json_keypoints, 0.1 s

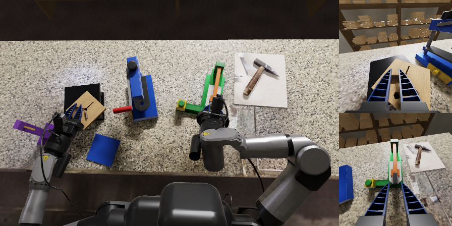R 433 -136 183, 71 -13 -69, -19 -98 -1, 31. L 449 462 137, 95 -20 -25, -21 -98 0, 19. Camera 147 1 1083, 28 5 -96, 2 -100 -4
{"right": {"points": [347.5, -119.7, 265.8, 437.4, -110.6, 182.8, 427.6, -161.1, 182.6]}, "left": {"points": [335.0, 486.6, 167.1, 444.6, 443.1, 137.4, 452.8, 481.1, 137.5]}}

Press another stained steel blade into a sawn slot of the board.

{"right": {"points": [347.5, -120.1, 265.5, 437.6, -110.4, 182.6, 427.6, -161.7, 182.3]}, "left": {"points": [336.9, 486.2, 164.7, 446.7, 443.0, 135.4, 454.7, 480.4, 135.5]}}
